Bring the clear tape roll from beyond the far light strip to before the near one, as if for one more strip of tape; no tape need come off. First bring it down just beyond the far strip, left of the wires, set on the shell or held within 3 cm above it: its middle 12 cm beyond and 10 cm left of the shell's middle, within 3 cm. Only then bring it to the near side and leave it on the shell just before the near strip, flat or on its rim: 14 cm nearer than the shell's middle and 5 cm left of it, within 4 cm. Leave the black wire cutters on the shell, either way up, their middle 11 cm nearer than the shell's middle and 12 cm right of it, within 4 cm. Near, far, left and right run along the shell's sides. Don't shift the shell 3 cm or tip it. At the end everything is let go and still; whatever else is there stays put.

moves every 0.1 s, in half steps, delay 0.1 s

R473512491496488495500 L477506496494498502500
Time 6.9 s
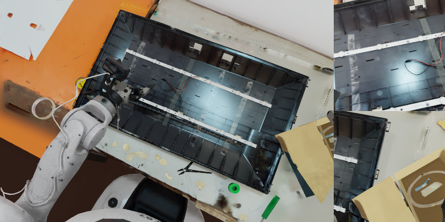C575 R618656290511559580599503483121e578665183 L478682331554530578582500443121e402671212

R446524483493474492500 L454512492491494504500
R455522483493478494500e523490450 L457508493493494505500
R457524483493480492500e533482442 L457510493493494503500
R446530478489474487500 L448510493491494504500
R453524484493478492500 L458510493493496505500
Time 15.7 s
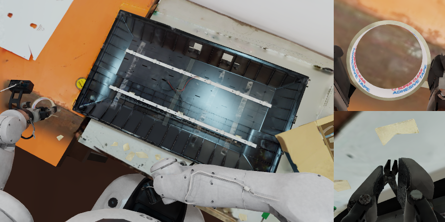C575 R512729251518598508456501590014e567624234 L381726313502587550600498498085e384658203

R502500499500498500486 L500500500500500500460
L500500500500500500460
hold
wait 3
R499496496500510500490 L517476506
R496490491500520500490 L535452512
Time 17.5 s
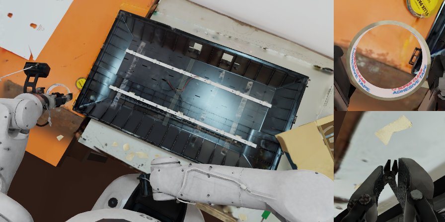C575 R511726247520598500491502600014e564621235 L405708322505586550600498493085e384661213

R497496503502514499490 L548494518502506499490e489498528
R496496500500520500490 L560498521502506499490e489498539
R493496498500524500490e491490506 L573498527502510499490
R496496500501516502490e488482507 L548500518502508499490
R497494503503514501490 L548498518502508499490
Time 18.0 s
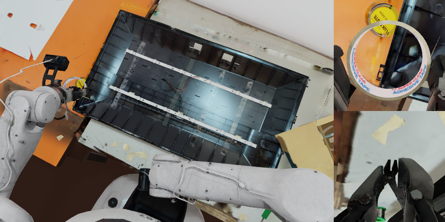C575 R511726247519598497506501600014e563620236 L419708327509585552599497487085e384662221

R498494501502520499490 L558500522502508499490
R495494498500522500490 L571498528504508499490
R496496500500516500490 L548498518502506499490
R496492500500516500490e493484505 L550498517501506497490e501498536
R495488498500520500490e493480505 L558498522502508499490e505500545
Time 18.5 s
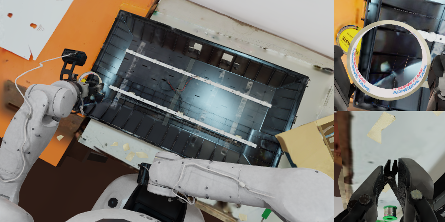C575 R511725246519598495521501598014e563619236 L431708331513584552598497481085e387664229

R497484503502522499490 L570496526502510499490
R496488501501514502490 L546498518502506499490
R494482502501516502490 L549498520502506499490
R496474501500520500490e501476502 L558498522502508499490
R495470504500522500490e499472503 L570494524503508497490
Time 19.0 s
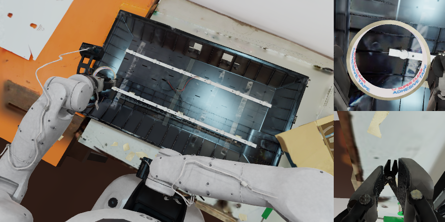C575 R510722245518598491537502593014e564617236 L445707337516583553597497475085e391665238

R498478505503514501490 L548496518501506497490
R498474507503510501490 L540498514502504499490e510496531
R499468509501510502490 L536498514502504499490e507494529
R498466512500510500490 L535498512
R499472509500508500490e494466502 L528498511500504500490
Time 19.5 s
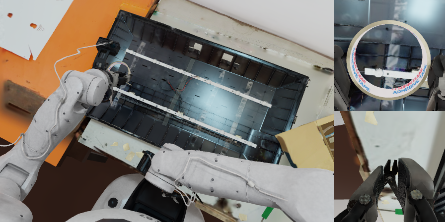C575 R511716246517598489548501588014e565612236 L457707341520582553595496470085e396666245

R498478507e493464503 L523498508
R502480510504504499490 L517500506500502500490
R500484506 L515500505
R497484503501504502490 L513500506500502500490
R497484503 L513498506
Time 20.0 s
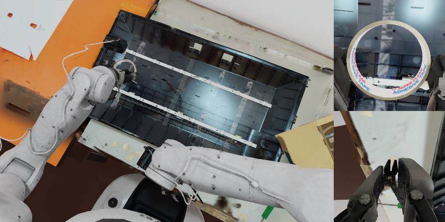C575 R511711248517598489552501585014e564606236 L462707343521582553595496468085e398666249

R498486505500504500490e492476501 L512500504502502499490
R497488503e488474503 L512500502e495494510
R500492506 L504500500e493492509
R499496503
hold
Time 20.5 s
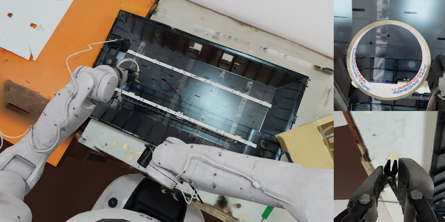C575 R511709248516598488554501584014e564603237 L464706343522581554594496467085e399666251

R496498501
R496498501
R496498501
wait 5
R508500527499502498490 L529498512500504500490
R519500553499504496490 L556496523501508497490
R526502565498506494490 L571494528501510497490
R518502540496506495490 L548498518502506499490
R518504540496506495490 L548496518503506501490
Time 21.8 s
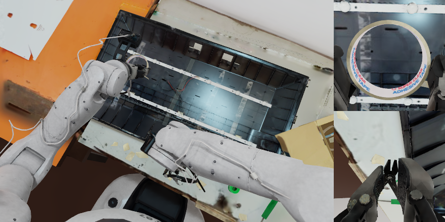C575 R514709258518597487556501583014e562603237 L474706347526581553593495463085e405666256

R521504552496504495490e472498511 L558498522502508499490
R525506563497506493490e466498511 L573494527504510499490
R519502544500504494490 L546498518502506499490
R521510541498504494490 L547504516500506500490
R522518550496506495490 L558510522502508499490
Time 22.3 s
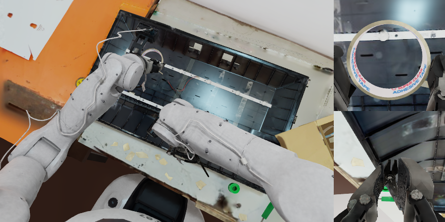C575 R518709270522596484559500581014e556604239 L487705352529580553590496457085e415665262

R525520559496508495490 L572508525504510499490
R517514536496504495490 L545506517502506499490
R513522527e472516507 L535516512
R510530526e472520505 L533528513
R515530526 L533530508
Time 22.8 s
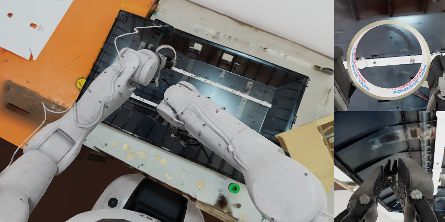C575 R523714282524595481561501579014e549611241 L500709357533578553588495453085e425664266

R510526520 L524522508
R508522516 L520518507
R507518512 L517514506
R506514510 L515512505
R505510507 L512510504
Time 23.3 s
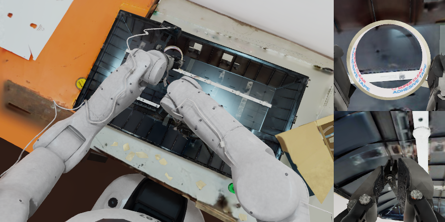C575 R524718286524595481561501579014e545616242 L505712359532579553588495453085e430663267

R507512506 L510510503
R507512506 L509510501
R507514506 L509512501
R506512504 L509510501
R504506500 L504506500
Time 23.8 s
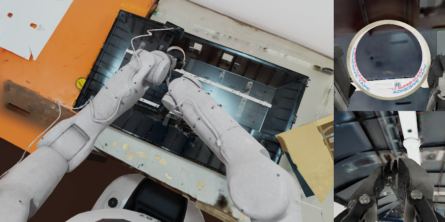C575 R525721288524595481561501579014e543618242 L507715360532579553588495453085e433662268

R502502499
R501502497
R503502497
R503502497
R503502497
hold
